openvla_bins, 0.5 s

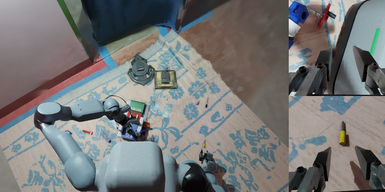R 465 425 1442, 20 -39 90, 96 25 -10, 39. L -60 273 1264, 47 71 52, 30 42 -86, 31. Camera 1555, 0 -35 -94

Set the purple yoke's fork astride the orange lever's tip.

128 128 128 128 128 128 98 97 113 149 131 62 97 79
